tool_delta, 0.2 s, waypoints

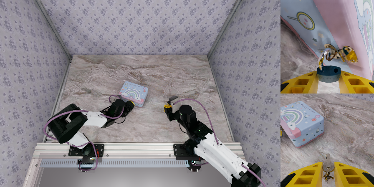R 160 799 384, -44 44 78, 87 0 49, 13. L -59 901 431, 52 58 62, 56 -79 26, 25. Camera 945, 0 86 50, 100 0 0

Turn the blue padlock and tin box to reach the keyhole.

R500500500500500500487 L503512494496504499489
